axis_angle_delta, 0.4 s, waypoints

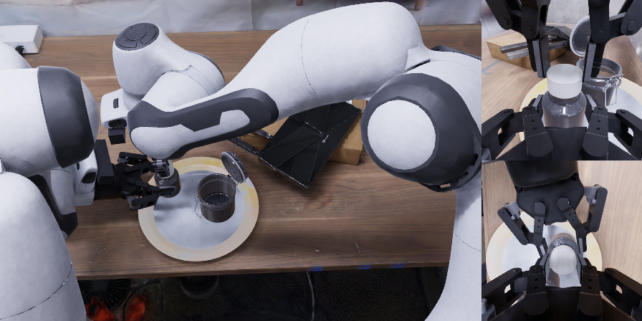R 485 174 134, 0 0 -100, 100 9 0, 34. L 484 178 75, 26 -89 -37, -96 -28 -1, 48. Camera -119 50 970, 58 -3 -81, -5 -100 0

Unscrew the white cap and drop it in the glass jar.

right position: 0.0 -0.1 2.6; rotation: -0.01 0.01 1.00 15.8; gripper: 0.0
left position: 0.0 0.1 -0.7; rotation: -0.31 0.44 0.84 0.4; gripper: 0.9
